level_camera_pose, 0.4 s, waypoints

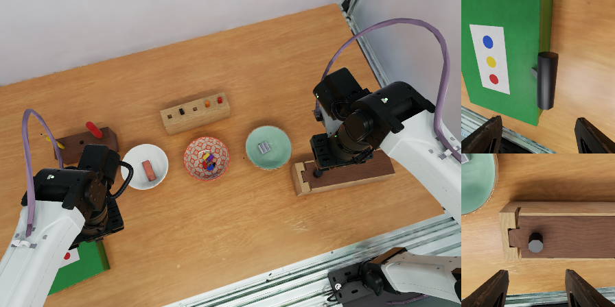R 210 608 183, 1 100 2, 98 -1 18, 45. L -288 642 37, -34 93 -17, 84 38 40, 57. Camera 759, 0 95 31, 100 0 0
R553652296501600502598499518045 L428661259466593483584538540057

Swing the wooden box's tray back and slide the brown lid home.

R553652294501600499598500518046 L428660259466593483584538540056
